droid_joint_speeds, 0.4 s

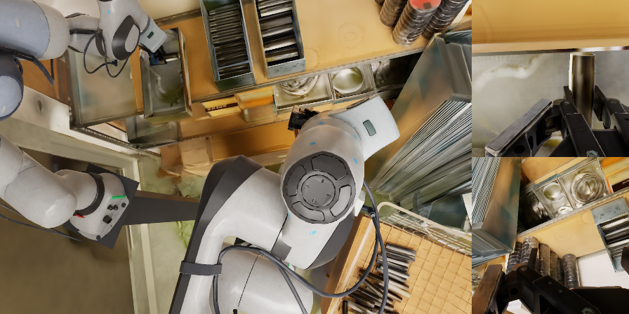R joints -1 -62 -9 -159 -5 126 -6, 352 -332 873, 47 1 -88, -3 100 -1, 87. L joints -13 18 9 -137 -9 154 68, 494 261 506, -2 0 -100, 90 44 -2, 26. Camera 162 -320 1505, 9 22 -97, 35 -92 -17

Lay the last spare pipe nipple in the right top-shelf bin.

[0.00, 0.00, 0.00, 0.00, 0.00, 0.00, 0.00, 0.00, -0.02, -0.24, 0.04, -0.02, 0.06, -0.21, -0.02, 1.00]
